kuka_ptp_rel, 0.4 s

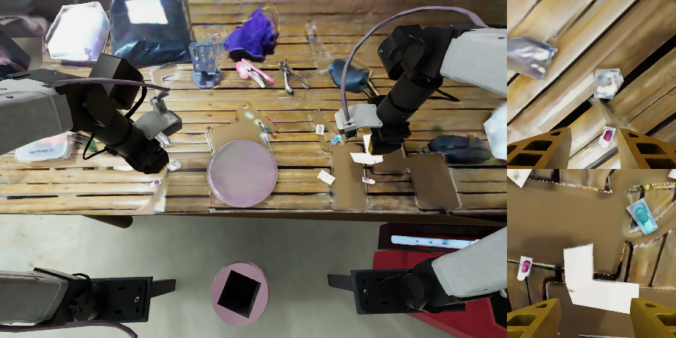R joints 6 104 73 -61 -1 -88, 315 -275 543, -5 3 -100, 100 6 -5, 45. L joints -16 94 59 -48 6 26, 284 211 534, 8 -12 -99, -68 -74 4, 31. Camera 49 1 1037, 37 -2 -93, -3 -100 1

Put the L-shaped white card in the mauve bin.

R: PTP_REL {A1 -0.05, A2 0.37, A3 0.29, A4 -0.21, A5 -0.25, A6 -0.24}
R: GRIP(45.6)
L: PTP_REL {A1 5.00, A2 6.01, A3 7.56, A4 -3.85, A5 -1.61, A6 -2.24}
L: GRIP(36.4)
